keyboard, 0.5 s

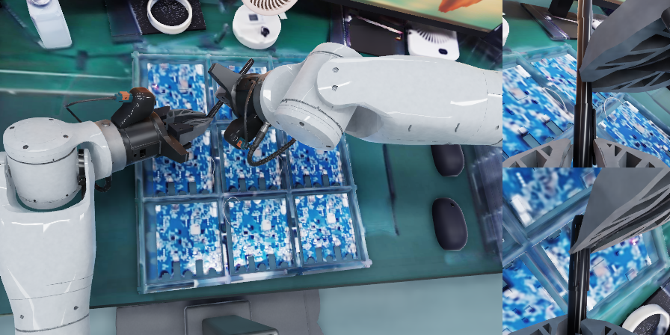R 84 568 309, -32 86 40, -82 -46 33, 9. L 48 591 273, 81 33 48, 58 -46 -67, 11. Camera 722, 21 93 31, 98 -22 0

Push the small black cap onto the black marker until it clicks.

R> a1 s1 x9 L> a1 r1 s1 z29
